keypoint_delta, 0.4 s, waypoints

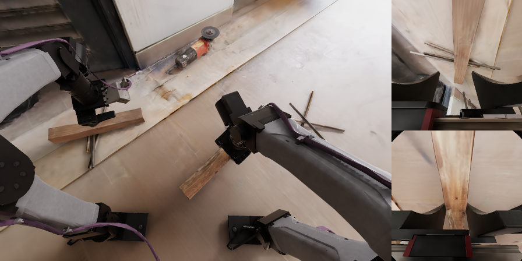R 118 509 164, 15 96 24, 67 8 -74, 50. L -356 467 285, -11 99 12, 36 15 -92, 87. Camera 578, 1 90 43, 100 -1 0

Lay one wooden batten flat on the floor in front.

R501506503533503467476496528 L498504500497499498499500499
